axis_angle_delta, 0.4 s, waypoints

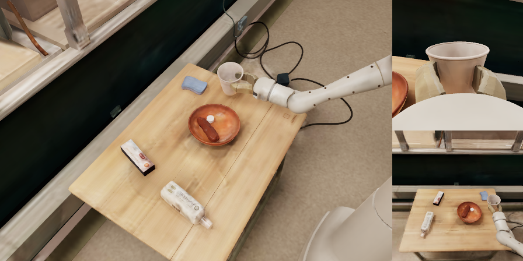R 663 -309 128, 100 0 -3, 0 -99 15, 86. Camera 278 620 1045, 32 -53 -78, -85 -52 0

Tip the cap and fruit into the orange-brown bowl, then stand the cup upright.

position: -0.1 -0.7 -3.4; rotation: 0.99 0.00 -0.11 8.9; gripper: 5.4
